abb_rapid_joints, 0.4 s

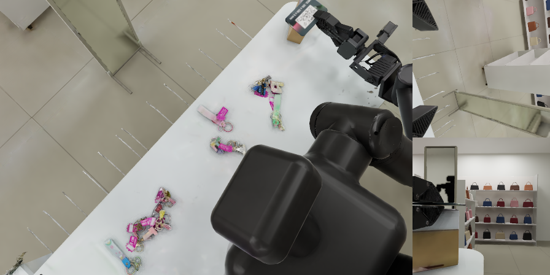R joints 50 -13 -58 -92 -122 46 27, 192 -602 107, 99 -14 -2, -3 -1 -100, 3. L joints 5 34 47 -142 -18 80 -92, 374 438 252, 75 -31 -58, -39 -92 -1, 103. Camera 161 29 1007, 10 -13 -99, -81 -59 0
T_ROB_R: MoveAbsJ [49.8,-12.8,-57.7,-92.3,-122.2,46.3,27.1], vmax, fine, tool0;
T_ROB_R: g_MoveTo 3.2;
T_ROB_L: MoveAbsJ [4.6,34.5,47.0,-142.1,-17.7,79.9,-91.6], vmax, fine, tool0;
T_ROB_L: g_MoveTo 103.0;

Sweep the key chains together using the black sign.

T_ROB_R: MoveAbsJ [62.7,-15.7,-64.1,-103.4,-123.8,47.0,21.1], vmax, fine, tool0;
T_ROB_R: g_MoveTo 0.0;
